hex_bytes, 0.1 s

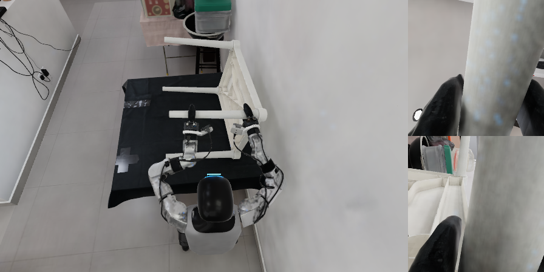R 183 751 630, -22 -13 97, 2 -99 -13, 45. L -50 699 591, 6 -46 88, -3 88 47, 37. Camera 1159, -1 84 55, 100 1 0

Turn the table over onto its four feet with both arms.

7D08028047F27FC7F6FFF8328058158128037F5FFF
